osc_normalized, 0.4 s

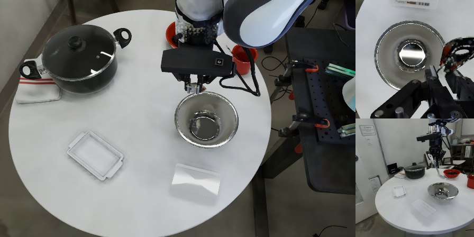R 521 81 244, -3 15 -99, 100 -7 -4, 20. Camera 539 467 814, 3 -46 -89, -100 -7 1

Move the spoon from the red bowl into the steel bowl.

[-0.107, 0.427, -0.280, -0.173, 0.014, -0.005, 1.00]
